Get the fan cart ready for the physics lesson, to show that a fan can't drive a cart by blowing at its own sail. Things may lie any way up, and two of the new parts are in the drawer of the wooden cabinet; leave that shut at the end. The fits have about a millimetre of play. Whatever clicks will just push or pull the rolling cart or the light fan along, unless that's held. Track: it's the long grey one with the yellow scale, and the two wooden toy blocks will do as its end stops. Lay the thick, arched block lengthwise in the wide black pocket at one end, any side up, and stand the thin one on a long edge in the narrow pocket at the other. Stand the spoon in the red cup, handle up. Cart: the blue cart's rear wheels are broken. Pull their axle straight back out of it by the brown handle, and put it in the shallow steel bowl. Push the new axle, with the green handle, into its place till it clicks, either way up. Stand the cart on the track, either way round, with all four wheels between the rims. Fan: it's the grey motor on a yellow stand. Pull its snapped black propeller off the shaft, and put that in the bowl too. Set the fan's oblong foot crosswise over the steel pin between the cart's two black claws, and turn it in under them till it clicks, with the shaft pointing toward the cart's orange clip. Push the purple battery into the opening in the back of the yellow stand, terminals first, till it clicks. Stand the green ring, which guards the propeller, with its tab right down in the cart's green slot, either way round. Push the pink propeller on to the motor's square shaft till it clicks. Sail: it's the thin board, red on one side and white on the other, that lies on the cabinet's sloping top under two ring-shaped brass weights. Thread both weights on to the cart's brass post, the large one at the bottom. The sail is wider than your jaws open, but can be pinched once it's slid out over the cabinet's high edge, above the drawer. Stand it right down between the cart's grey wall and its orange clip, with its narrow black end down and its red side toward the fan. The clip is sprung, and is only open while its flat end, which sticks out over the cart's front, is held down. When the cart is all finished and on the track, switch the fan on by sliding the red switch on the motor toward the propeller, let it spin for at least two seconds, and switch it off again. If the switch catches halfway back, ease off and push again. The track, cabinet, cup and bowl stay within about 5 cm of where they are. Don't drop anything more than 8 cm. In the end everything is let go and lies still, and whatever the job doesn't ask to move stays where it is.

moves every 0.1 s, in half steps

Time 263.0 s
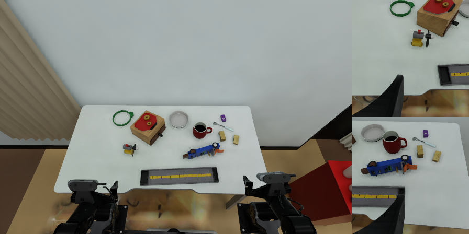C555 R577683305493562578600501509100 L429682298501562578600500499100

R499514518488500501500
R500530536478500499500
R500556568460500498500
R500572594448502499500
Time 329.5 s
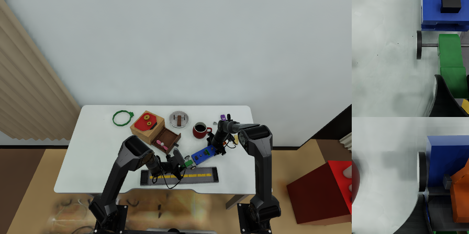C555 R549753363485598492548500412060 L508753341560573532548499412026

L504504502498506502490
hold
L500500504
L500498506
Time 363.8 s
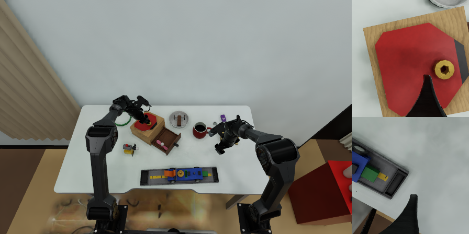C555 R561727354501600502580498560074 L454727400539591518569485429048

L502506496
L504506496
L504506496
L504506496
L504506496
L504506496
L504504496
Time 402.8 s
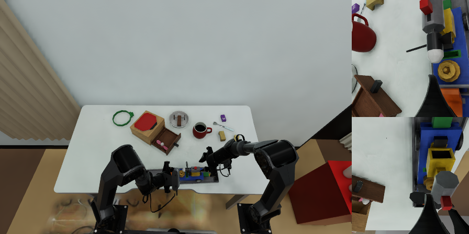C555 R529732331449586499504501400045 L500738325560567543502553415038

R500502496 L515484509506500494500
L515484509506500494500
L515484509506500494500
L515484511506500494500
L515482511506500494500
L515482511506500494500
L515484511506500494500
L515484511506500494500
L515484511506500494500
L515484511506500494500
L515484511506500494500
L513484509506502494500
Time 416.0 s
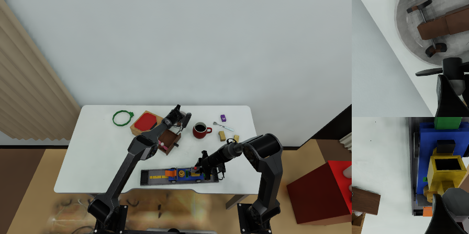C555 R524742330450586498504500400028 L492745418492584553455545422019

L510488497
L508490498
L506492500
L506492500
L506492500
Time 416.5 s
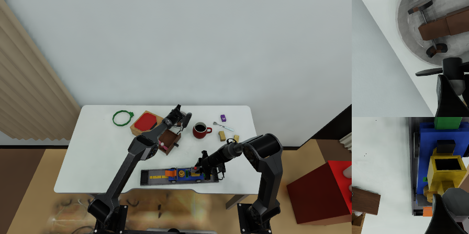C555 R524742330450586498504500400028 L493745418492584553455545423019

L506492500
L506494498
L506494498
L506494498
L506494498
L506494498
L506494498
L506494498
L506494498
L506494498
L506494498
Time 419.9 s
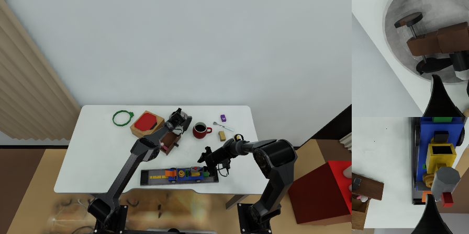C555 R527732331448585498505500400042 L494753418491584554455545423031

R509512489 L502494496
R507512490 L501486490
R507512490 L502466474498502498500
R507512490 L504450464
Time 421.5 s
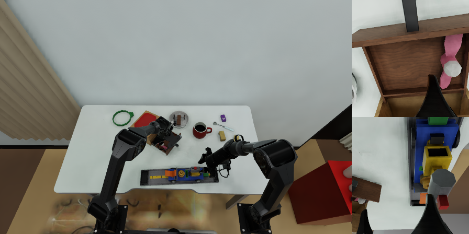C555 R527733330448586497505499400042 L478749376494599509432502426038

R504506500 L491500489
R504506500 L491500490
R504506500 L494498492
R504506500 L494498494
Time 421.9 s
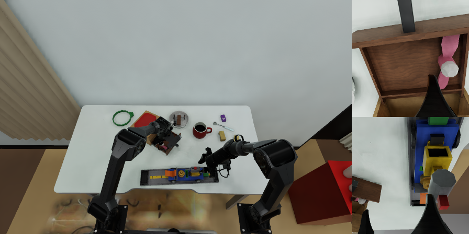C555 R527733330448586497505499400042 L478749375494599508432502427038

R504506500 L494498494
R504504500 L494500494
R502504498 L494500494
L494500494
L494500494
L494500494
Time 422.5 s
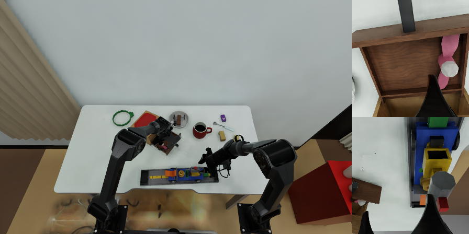C555 R528733330449586497505499400042 L478749375494599508432502426038

L494500494
L496500494
L498500496
hold
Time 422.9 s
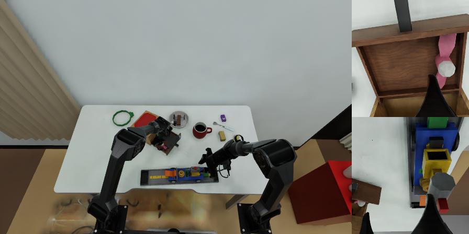C555 R528733330449586497505499400042 L477749375494600507433501426038

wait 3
L500510500
L498522500
L498536502
L496548502
L498546504
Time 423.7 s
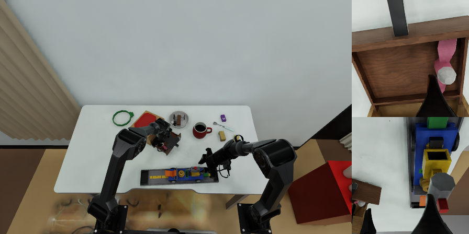C555 R528734330449586497505499400042 L477754374493600505433500426038

L498540504
L498528506
L500522506
L500516506
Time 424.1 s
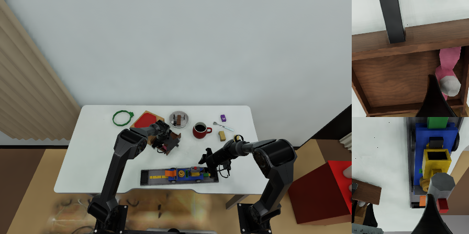C555 R528734330449586497505499400042 L476757374493600505433499426038

L500512506
L500510506502500500462
L500510506502500500462
L500508506502500500477
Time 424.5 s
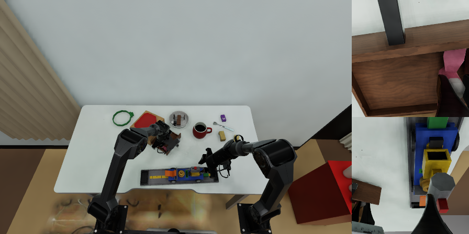C555 R528734330449586497505499400042 L476758374494600505433499426019

L500506506502500500483
L500506506502500500483
L500506506502500500483
L500494506
L500482506
L490464495502492500490
L481444485502482500490
L453444453500456500490
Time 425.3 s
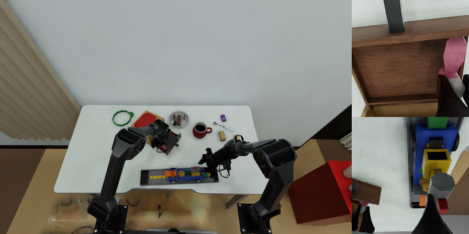C555 R528734330449586497505499400042 L475753373494600506438501422018

L429454426500436500490
L413466413500420500490
L409472417502414500490
L404480434504412500490
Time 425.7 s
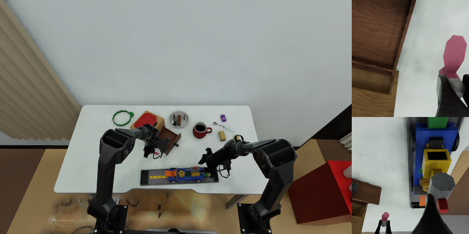C555 R528734330449586497505499400042 L460747358491600500477498403018

L399488446504412498490
L392502464504414498490
L386512477504414498490
L381524491504412498490
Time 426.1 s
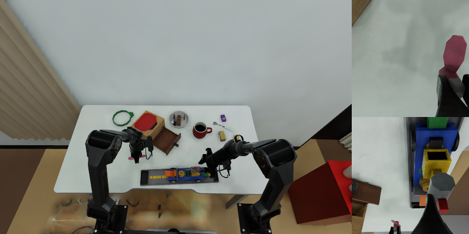C555 R528734330449586497505499400042 L441747352491600497525499403018

L380530499502412498490
L380536503502414498490
L384540501500416498490
L400534508502428498490
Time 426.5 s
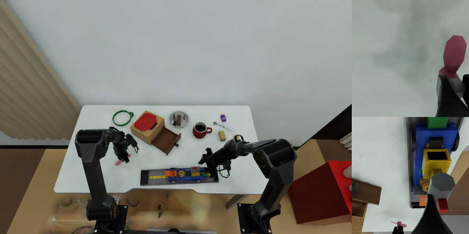C555 R528734330449586497505499400042 L423752351493599493564499423018

L417528513504438500490
L445518511504458500490
L463512510504470500490
L483506509502484500490
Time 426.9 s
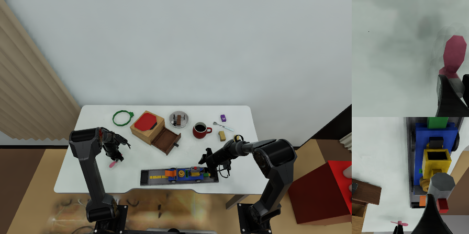C555 R528734330449586497505499400042 L411756351495600491583499444018

L495504510502492500490
L501502510
L500502508
L500500508
L500500508
L500500508
L500500508
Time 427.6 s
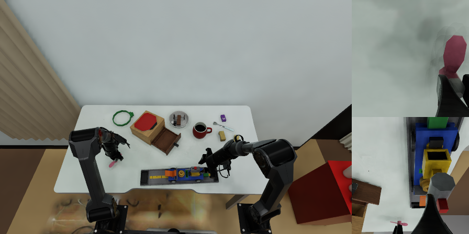C555 R528734330449586497505499400042 L410757352495600492584500445018

L500500508
L500502506
L502502504
L502500502
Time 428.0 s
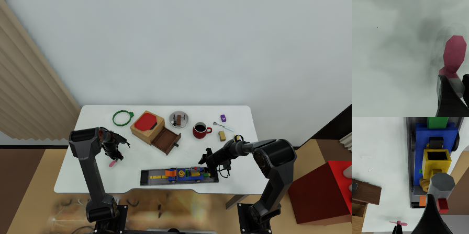C555 R528734330449586497505499400042 L410757352495600492584500446018

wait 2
R516496505506490498500 L502508502
R533492510514480493500 L502514504502500498490
R563484518525458486500 L502520506
R586476525535440482500 L502522508504504498490
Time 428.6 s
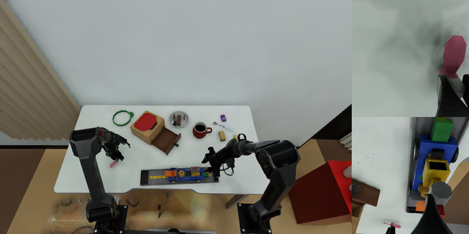C555 R535733331454589497518506402042 L411759353496600492585499447018

R600472530541430480500 L500520508
R602470532543426479500 L500518506
R600470532543426479500 L500512504
R598470532541428478500 L500506502
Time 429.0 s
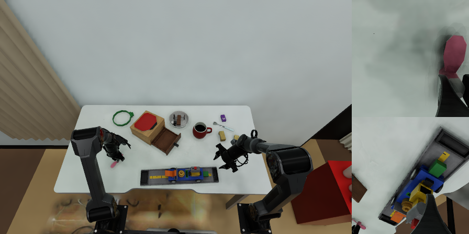C555 R550730335463593501551521416042 L411761353496600493584499446018

R584474529537438482500 L500504502502502500518
R570476526531446484500 L500504502502502500518
R547480519523462489500 L500502502500502500515
R533484514517472491500
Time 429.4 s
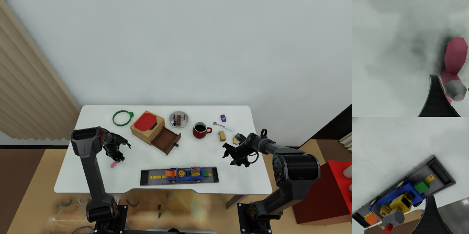C555 R562727339471595507576528441042 L411761354496600494584500446036

R519488511510484495500 L500492500
R511490509506492498500 L500482500
R504492508504496500500 L502458500
R502492508 L502436502500504500500
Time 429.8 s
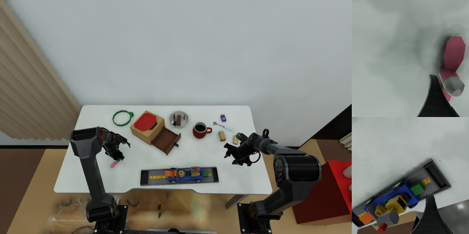C555 R564727339471596508578528444042 L411759354496600494584500446036

R502492508 L504408500500516500500
R500492508 L506392498498528502500
R500492508 L538408498496542502464
R500492508 L568430498494550504464
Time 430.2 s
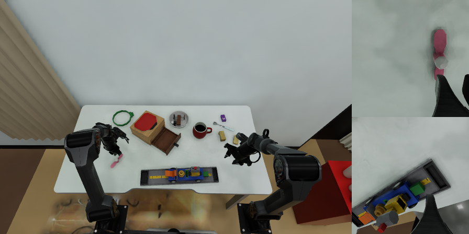C555 R564727339471596508579528445042 L413743356495600496577501436011

R500492508 L605462506496554504479
R500492508 L621480509496556506500
R500492508 L631492514498556506500
R500492506 L633494516498554506500
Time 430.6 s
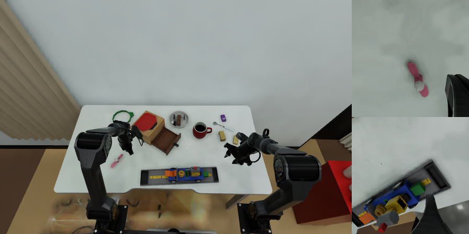C555 R564727339471595508579528445042 L434739358492600498554502416000

R500494504 L633496516498552506500
R500496502 L631498514496552506500
L631500514496552508500
L631500514498554508500
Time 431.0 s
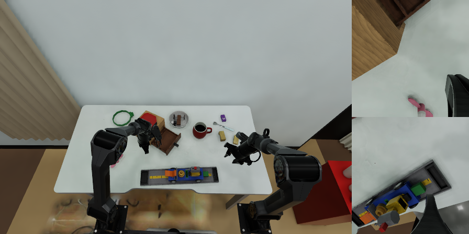C555 R564726340471595509579529446042 L457739362490600500529503404000

L631500512498554508500
L631500512498556508500
L631500514496556508500
L629500514496556508500
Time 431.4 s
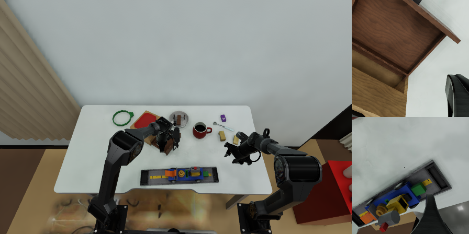C555 R564726340471595509579529446042 L480740366489599503500503400000

L629500512499554510500
L627500512499554510500
L607520508499554510500
L584540505499556510500
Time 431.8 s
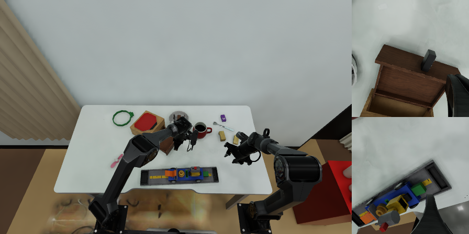C555 R564726340471595509579529446042 L501742369488599507471503404000

L546574501499554510500
L520598501499552510500
L506586502500540506500
L506562504502532502500
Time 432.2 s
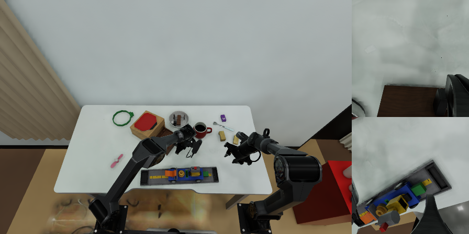C555 R564726340471595509579529446042 L504756368485599507451499413000

L506528504504520502500
L502510500502512502500
L500504496500508504500
L498504494500508504500
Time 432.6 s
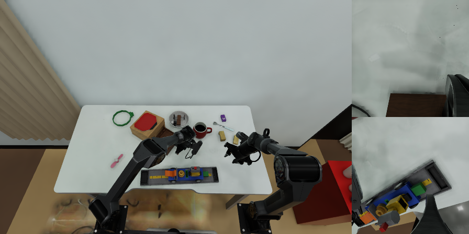C555 R564726340471595509579529446042 L505759369487599510446501416000

L498502494500506504500
L500502496500506502500
L500502494500506504500
L498502494500506504500
L498502494500506504500
L500502494500506502500
L500502494500506502500
L498502494500506504500
L500500494500506504500
L500500494500506504500
L500500494500506502500
L500500496
L500502494500506502500
L500500494
L500500496
L500500494
L500500496
L500500496
L500500496
L500500496
L500500496
L488500501
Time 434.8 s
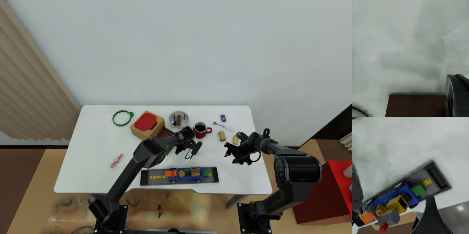C555 R564726340471595509579529446042 L505759369487599509444500417000

L478502507
L465500520
L454496535
L443494546
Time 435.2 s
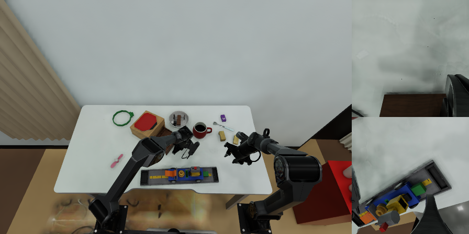C555 R564726340471595509579529446042 L500761370486599509443499418000

L435492550
L433492552
L431492552
L433492550
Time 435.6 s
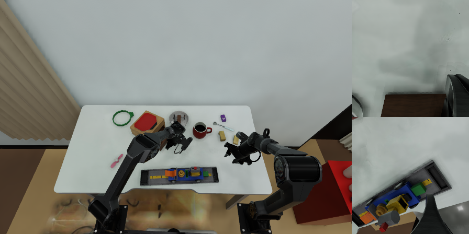C555 R564726340471595509579529446042 L490761377486599509443499418000

L435492548
L454494535
L460494530
L462492530
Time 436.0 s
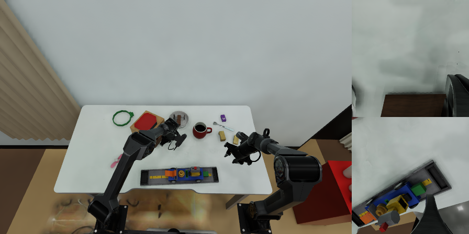C555 R564726340471595509579529446042 L484761382486599509443499418000

L471492524
L469492526
L471492526
L479492523
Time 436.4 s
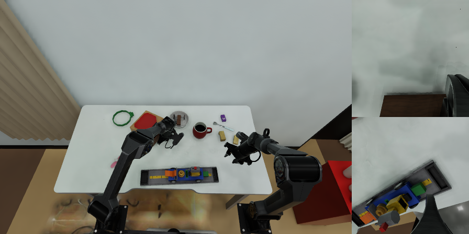C555 R564726340471595509579529446042 L479761384486599509442499418000

L479492523
L481492523
L483494519
L487494515
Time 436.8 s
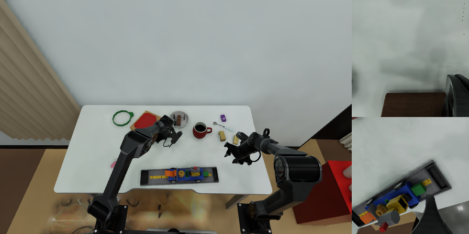C555 R564726340471595509579529446042 L478760386486599509442500419000

L491496513
L491496511
L491496511
L496496508
L502496504
L506496502
L508496500
L506496500
L504498502
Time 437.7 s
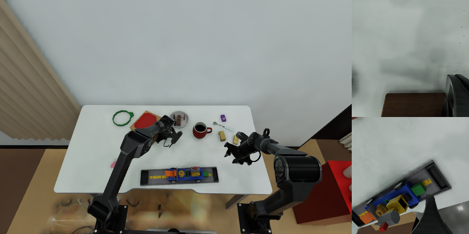C555 R564726340471595509579529446042 L478760386486599509442500418000

L504498502
L502496500
L502496502
L502498502
L502498502
L502496502
L502496502
L502496502
L502498502
L502496502
L502498502
L502498502
L502496502
L502498502
L502498502
L502496502
L502498502
L502498502
L502498502
L502498502
L502496502
L502498502
L502498502
R501508516500508496500 L506490500
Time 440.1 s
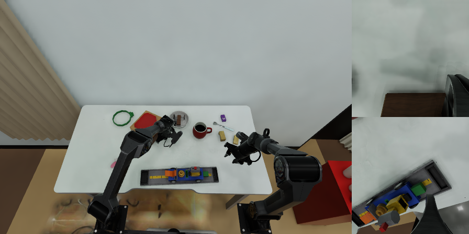C555 R564726340471595509579529446042 L478760386486599509443500418000

R502516532500516492500 L510482497
R504532562497532484537 L515466491
R503544586497542480537 L519454487
R506552600497550476522 L513458485
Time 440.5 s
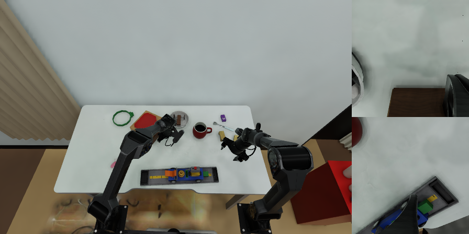C555 R565731350481598510571521433076 L481755386488599511442502418000

R506552604499552476505 L507468486
R506554602498554474500 L501484488
R504554602498554474500 L497492488
R504554600496554474500 L497496490
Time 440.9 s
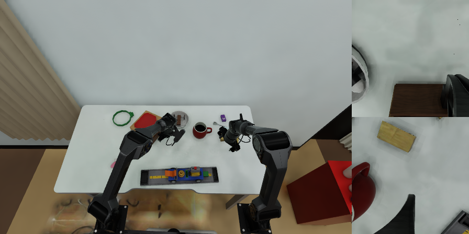C555 R566738366498599513554513417079 L482753385487599511442502418000

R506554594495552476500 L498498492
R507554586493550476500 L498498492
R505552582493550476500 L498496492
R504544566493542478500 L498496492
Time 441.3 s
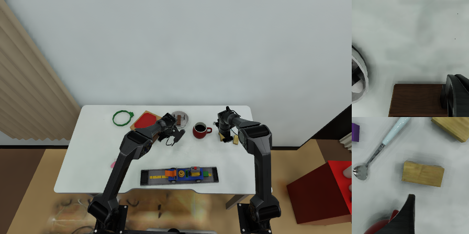C555 R567747385516598509527504404079 L482753385487599511442502418000

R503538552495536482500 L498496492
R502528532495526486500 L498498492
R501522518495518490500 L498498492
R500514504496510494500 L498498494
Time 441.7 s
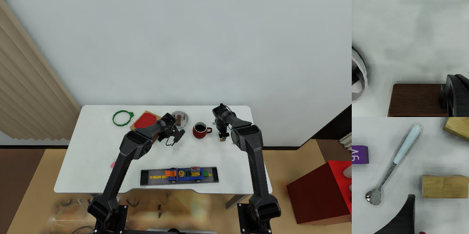C555 R567751392523597505513502401079 L482753385487599511442502418000

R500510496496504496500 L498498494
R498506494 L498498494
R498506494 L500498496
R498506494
